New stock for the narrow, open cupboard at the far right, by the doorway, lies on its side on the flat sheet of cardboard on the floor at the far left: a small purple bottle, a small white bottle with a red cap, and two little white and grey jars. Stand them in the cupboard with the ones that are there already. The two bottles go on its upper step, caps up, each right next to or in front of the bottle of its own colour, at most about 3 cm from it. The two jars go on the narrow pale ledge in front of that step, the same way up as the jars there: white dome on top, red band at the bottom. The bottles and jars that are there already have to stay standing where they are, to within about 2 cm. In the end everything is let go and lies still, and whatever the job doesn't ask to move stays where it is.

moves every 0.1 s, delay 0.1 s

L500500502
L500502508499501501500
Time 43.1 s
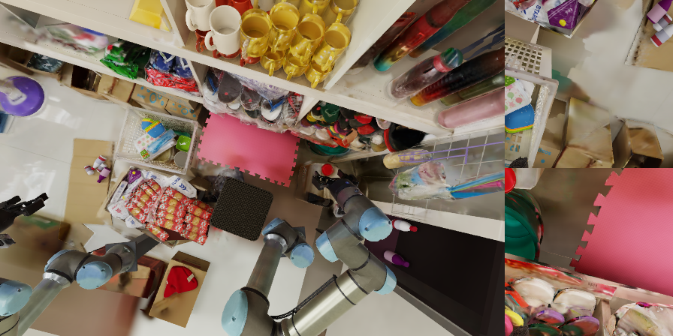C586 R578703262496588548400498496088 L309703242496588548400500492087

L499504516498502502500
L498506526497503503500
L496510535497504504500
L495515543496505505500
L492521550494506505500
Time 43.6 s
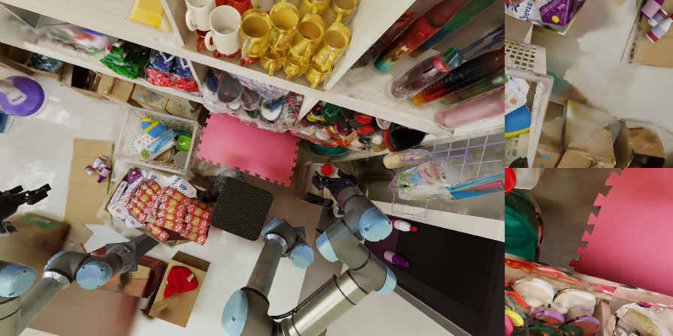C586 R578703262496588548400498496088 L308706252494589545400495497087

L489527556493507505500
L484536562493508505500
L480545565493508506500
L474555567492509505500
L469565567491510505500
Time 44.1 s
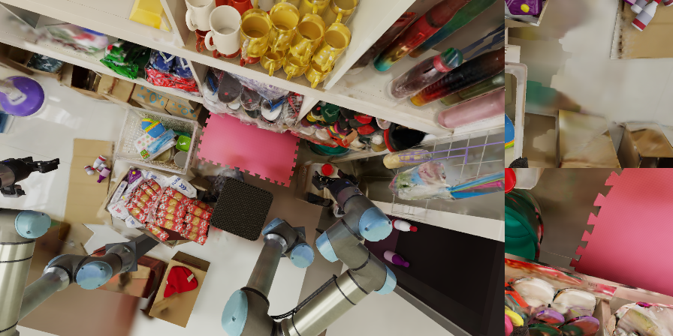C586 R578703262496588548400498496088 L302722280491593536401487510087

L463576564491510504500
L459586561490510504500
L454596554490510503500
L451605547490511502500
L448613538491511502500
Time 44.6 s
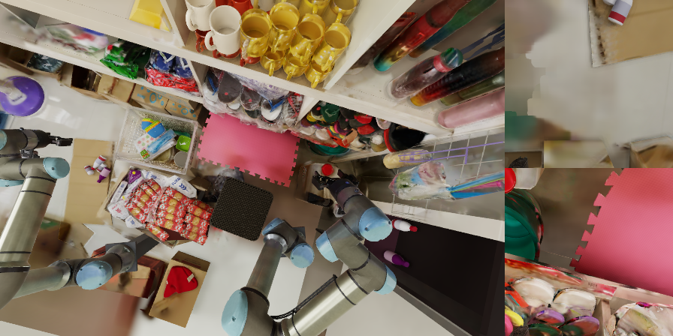C586 R578703262496588548400498496088 L284760308490597523405484528087

L447618528491511501500
L447621517491511500500
L448623506491511499500
L451622496492510499500
L456619487493509498500
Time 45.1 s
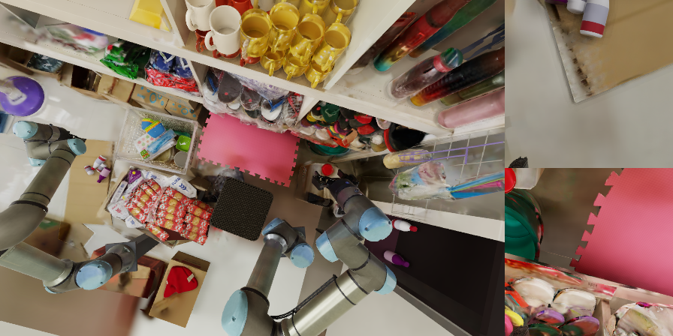C586 R578703262496588548400498496088 L260815317492599510412488547087

L460614480494509498500
L466607475494508497500
L471597471495508498500
L477585470496506498500
L481572471497506498500
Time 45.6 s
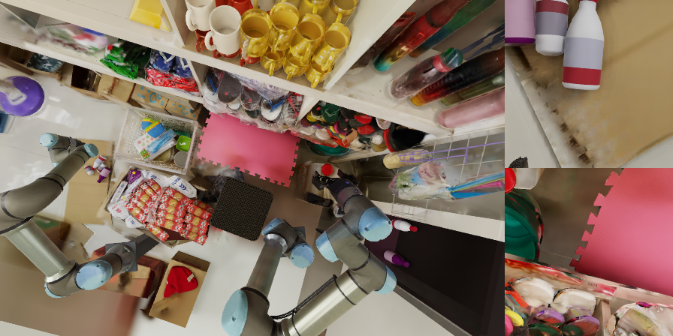C586 R578703262496588548400498496088 L244864307496600502419496559087

L486558475497504498500
L490543480498503498500
L495526488
L498512495
L499503499
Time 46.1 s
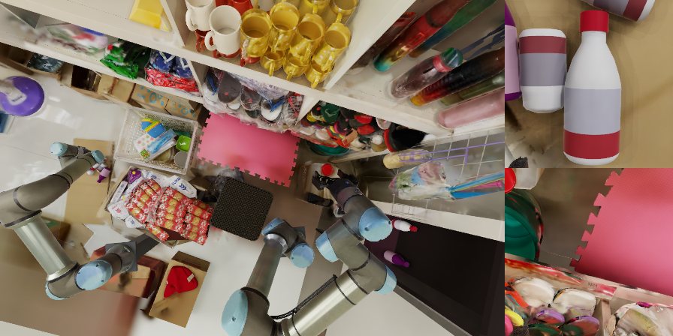C586 R578703262496588548400498496088 L239885298499600498422500563087

hold
hold
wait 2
L500506498500501500482
L500511497500501500482
L499515496500501500483
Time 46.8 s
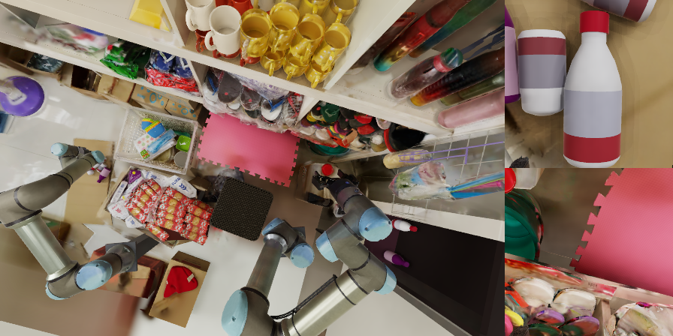C586 R578703262496588548400498496088 L238887298499600499423500563079

L499515496
L499515496
L500515497
L499515498
L500515499
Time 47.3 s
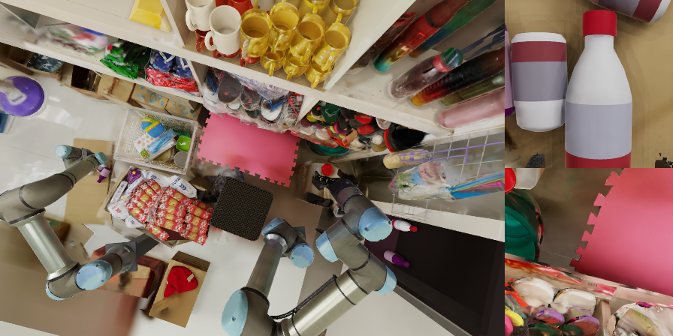C586 R578703262496588548400498496088 L238894296499600499423500564070

L499515499
L500515500
L500513500
L500511500
L500507500500500500460
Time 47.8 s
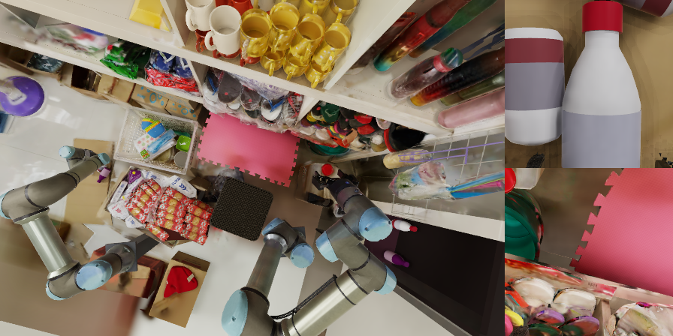C586 R578703262496588548400498496088 L238900296499600499423500564070

L500504500500500500460
L500502500500500500460
L500501500500500500460
L500501500500500500460
L500501499500500499460
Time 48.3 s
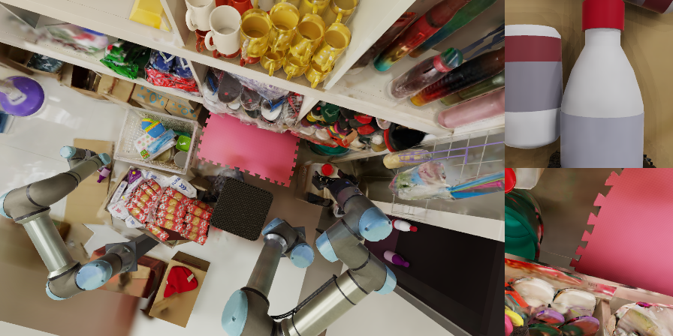C586 R578703262496588548400498496088 L238901296499600499423500564046

L500496499500500499460
L500491499
L500486499
L500482502
L500482502
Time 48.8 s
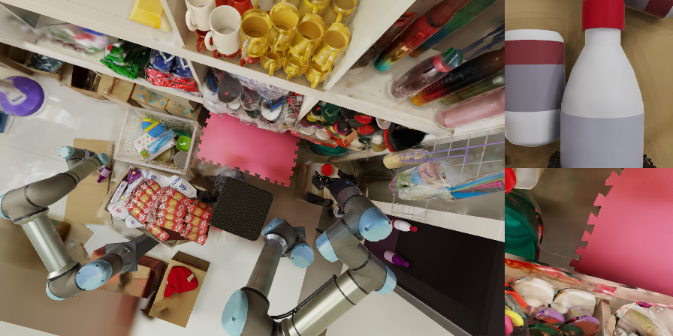C586 R578703262496588548400498496088 L238899295500600498423501564046

L500481502
L499481502
L500481502
L500488502
L500494501
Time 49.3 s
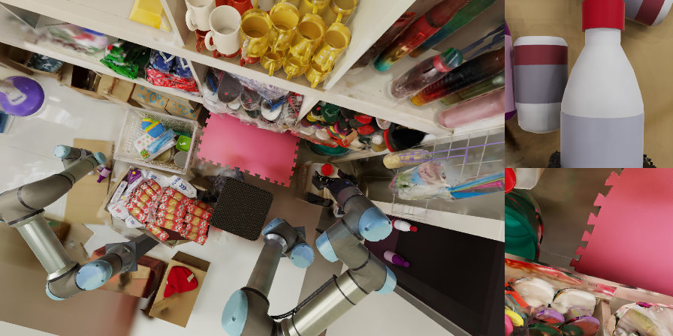C586 R578703262496588548400498496088 L238892295500600498423501564046

L500498501
L500498501
L500497501
L500497501
L499498502
L499499502
hold
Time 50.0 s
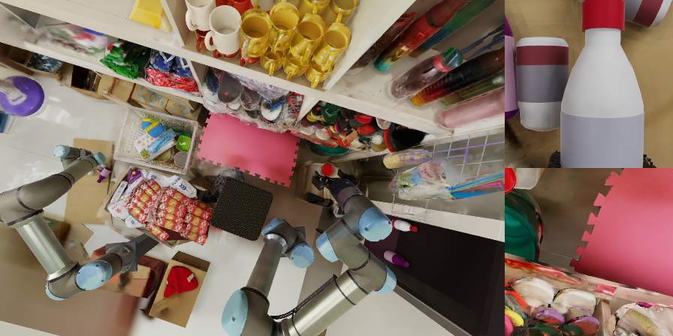C586 R578703262496588548400498496088 L238890296500600499423501564046

hold
L501495500500501501490
L503481503500505501490
L506460509500510503490
L509438513500515503490
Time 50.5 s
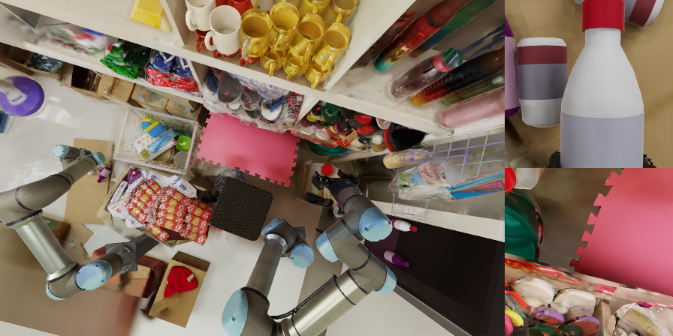C586 R578703262496588548400498496088 L239886296499600499425500567046

L513421512500519505490
L517407509500523505490
L522397504500526506490
L526391497499528507490
L529389487499530508490
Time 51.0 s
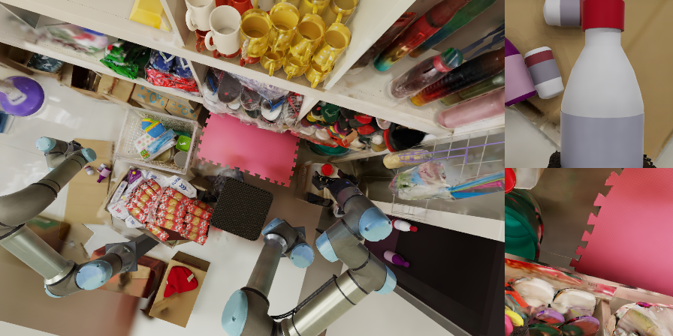C586 R578703262496588548400498496088 L246847300491600500452495588046

L531391478498531508490
L531396469498531507490
L530404462497530508490
L528415456497529508490
L525427454497527508490
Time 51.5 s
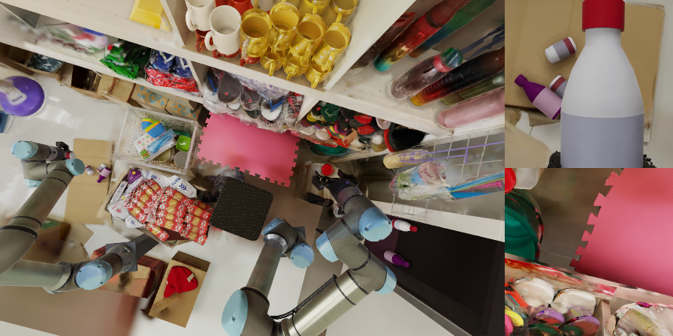C586 R578703262496588548400498496088 L260800287479598504499496600046

L522440455497524507490
L518452458497521506490
L513464464498518505490
L509475472498513504490
L505486483499508502490
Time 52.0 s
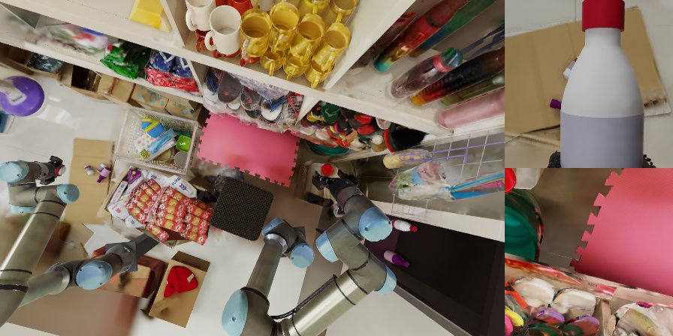C586 R578703262496588548400498496088 L268776267472596509534502594046

L503494493499503501490
hold
hold
hold
hold
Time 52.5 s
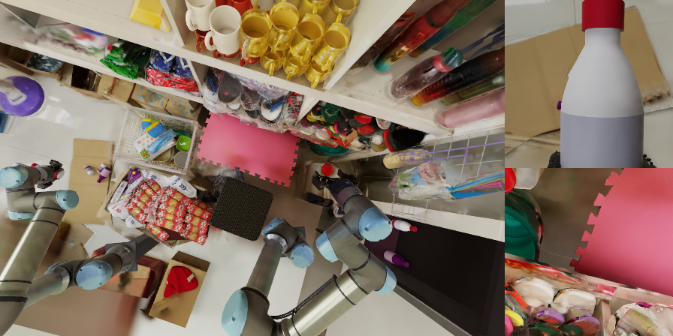C586 R578703262496588548400498496088 L269773264471595509538503592046

L505499507501502500490
L519498524503508500490
L542497549506517500490
L569496571508527500490
L598494586511534500490
L628491592513541500490
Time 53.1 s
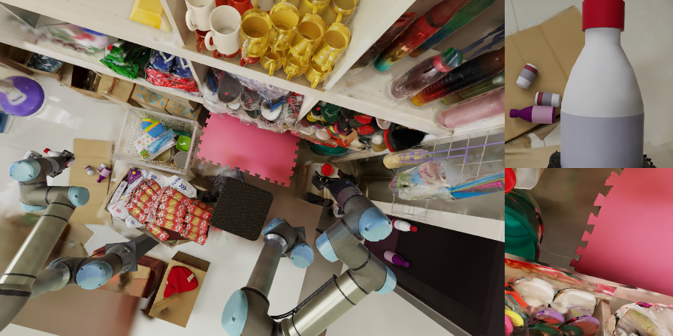C586 R578703262496588548400498496088 L287771283475594524560496580046

L590495559509527500490
L608493554510530500490
L642490552513537500490
L627491544511533500490
L636490527513534500490
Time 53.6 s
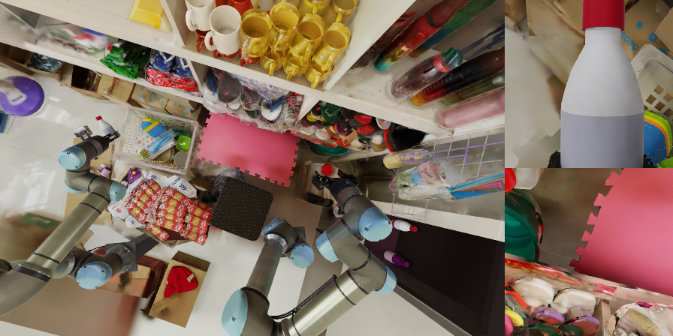C586 R578703262496588548400498496088 L344767313496586550593484534046

L665486514516539500490
L648488509514534500490
L644489490514533499490
L664486469517537498490
L644488470515533498490
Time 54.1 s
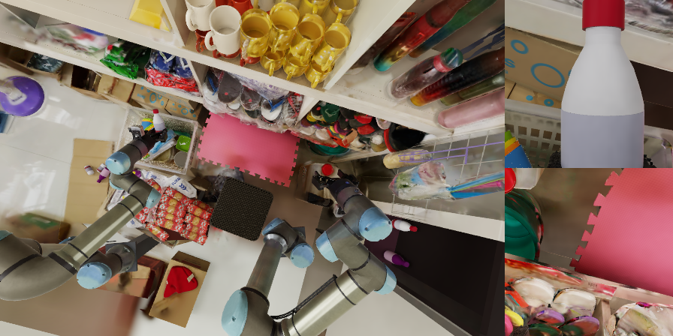C586 R578703262496588548400498496088 L409761316528573562596482478046

L630489454515529498490
L635487436516531497490
L620490441514527497490
L597491439512523497490
L594491430513523496490
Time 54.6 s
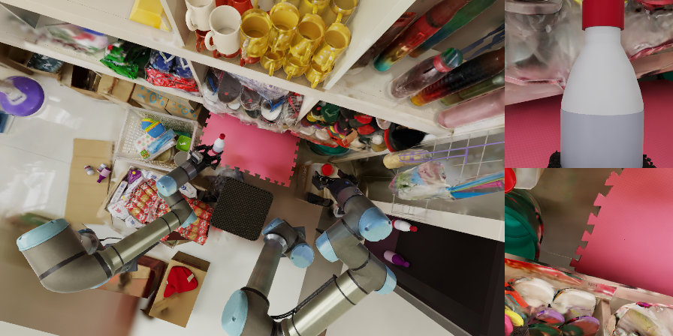C586 R578703262496588548400498496088 L470755292560556557573490432046

L582492437511521497490
L559495447509516496490
L546495454508513497490
L546496452507512497490
L519499480503505499490
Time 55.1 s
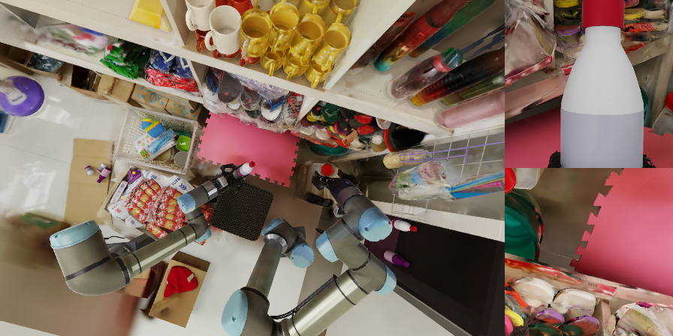C586 R578703262496588548400498496088 L503751265578543544550499413046

L505501496
hold
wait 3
R486508503501497503500
R450528509504491510500
R402552510507482519500
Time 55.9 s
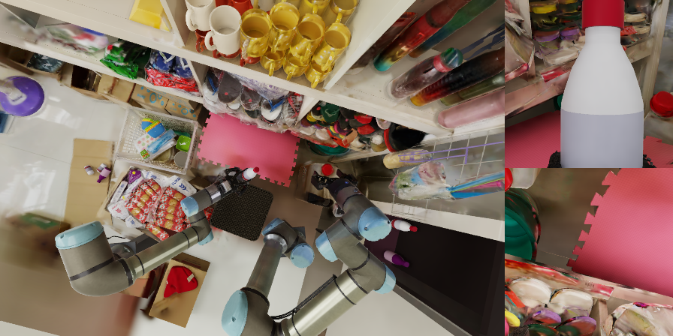C586 R574705263493587549400496494088 L506751262580542543547500412046

R366567499508477526500
R407545494505484518500
R409541480504484518500
R415538471503485518500
R413539466502484519500
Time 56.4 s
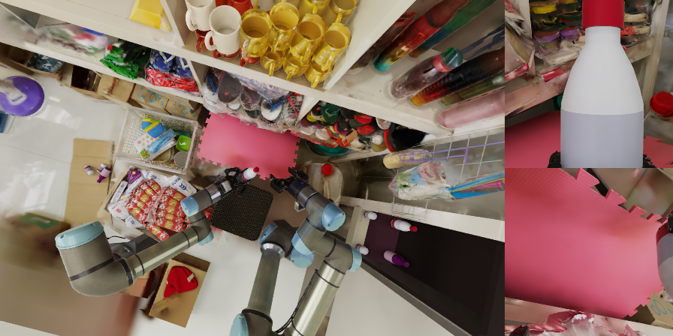C586 R529728261454574549412468466088 L506751262580542543547500412046

R462516482500493509500
R491503495
hold
hold
hold
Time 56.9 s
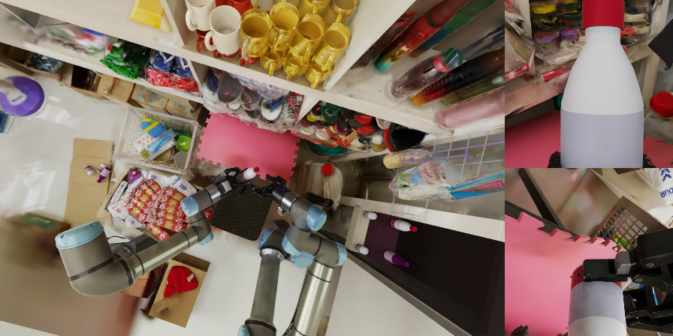C586 R513735255440567544420458457088 L506751262580542543547500412046

L503497497
L506493494
L509491492
L510488492
L510488492
L509487492
L509487492
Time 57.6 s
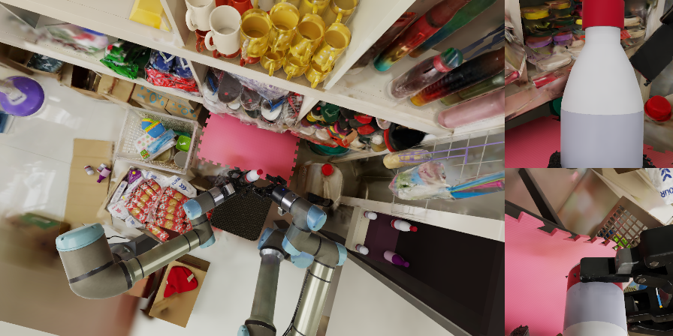C586 R513735255440567544420458457088 L509748259580542543547500412046

L509488492
L510488492
L509488492
L508489493
L507490493
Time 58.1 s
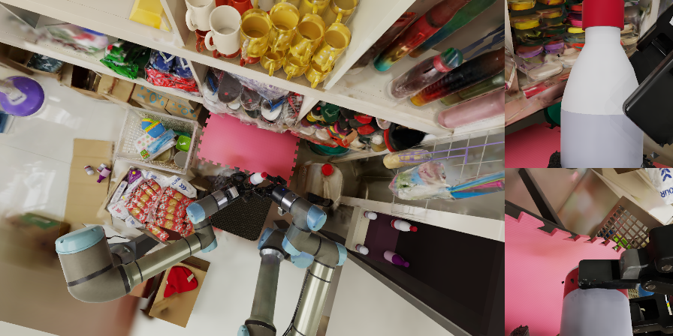C586 R513735255440567544420458457088 L513743256580542543547500412046

L504493496
L502495497
L500497499
L500497499
L500497499
L500497499
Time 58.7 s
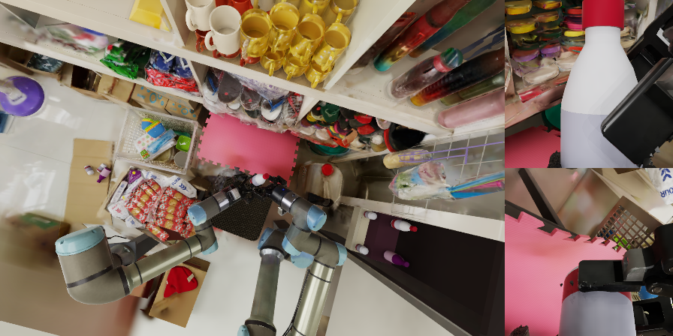C586 R513735255440567544420458457088 L515742254580542543547500412046

hold
hold
R500500500500500500460
R500499500500500500460
R500499500500500500460
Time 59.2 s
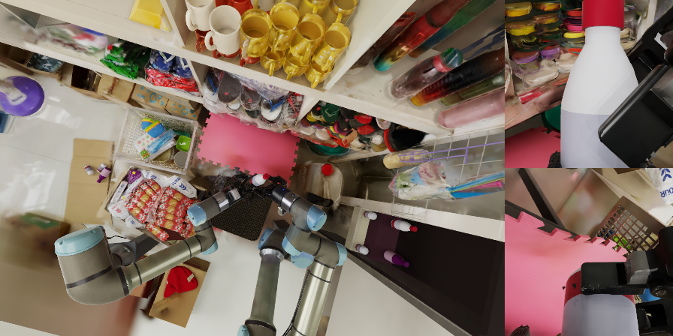C586 R513735255440567544420458457079 L515741254580542543547500412046

R500500500500500500460
R500501500500500500460
R500500500500500500460
R500500500500500500460
R500500500500500500460 L500500500500500500529
